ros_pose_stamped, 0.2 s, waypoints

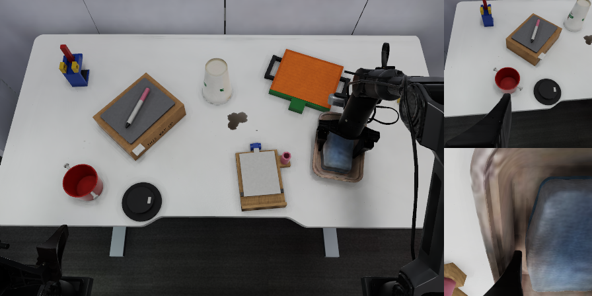R 357 -290 31, -27 6 -96, -23 -97 1, 80. L 90 288 355, 76 -8 -64, -8 -100 3, 100. Camera 10 -2 857, 39 2 -92, 1 -100 -1
right_pose: {position: {x: 0.3568, y: -0.2898, z: 0.0312}, orientation: {x: -0.983, y: 0.115, z: 0.141, w: 0.013}}
right_gripper: {position: 0.0805}
left_pose: {position: {x: 0.0898, y: 0.2883, z: 0.3549}, orientation: {x: 0.905, y: -0.028, z: 0.423, w: 0.030}}
left_gripper: {position: 0.0998}

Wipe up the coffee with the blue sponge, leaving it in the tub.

right_pose: {position: {x: 0.3605, y: -0.2913, z: 0.0303}, orientation: {x: -0.984, y: 0.113, z: 0.138, w: 0.017}}
right_gripper: {position: 0.0746}
